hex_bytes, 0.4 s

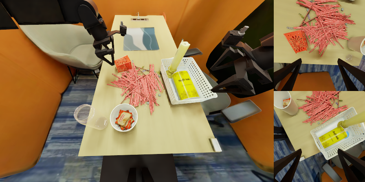R 265 223 185, -35 93 14, 40 1 92, 99. L -114 277 353, 26 96 -9, 16 -13 -98, 99. Base. Camera 444, 1 86 51, 100 -1 0

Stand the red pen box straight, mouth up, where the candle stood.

80080080080080080000099C5C68068D55ED70E0128008007FD
